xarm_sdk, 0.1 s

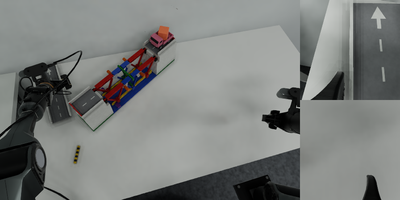R 206 -395 126, 37 -17 -91, -42 -91 0, 44. L 578 325 46, 67 10 -74, 15 -99 0, 100. Camera 98 54 740, 41 -11 -90, -26 -97 0
right.set_servo_cartesian([205.8, -394.8, 125.6, 179.7, -23.9, -24.6])
right.set_gripper_position(372)
left.set_servo_cartesian([578.1, 324.9, 46.1, 179.8, -42.3, 8.7])
left.set_gripper_position(848)

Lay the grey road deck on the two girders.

right.set_servo_cartesian([205.9, -394.8, 125.8, 179.7, -24.0, -24.6])
right.set_gripper_position(377)
left.set_servo_cartesian([577.4, 328.6, 29.8, 180.1, -41.8, 8.6])
left.set_gripper_position(850)
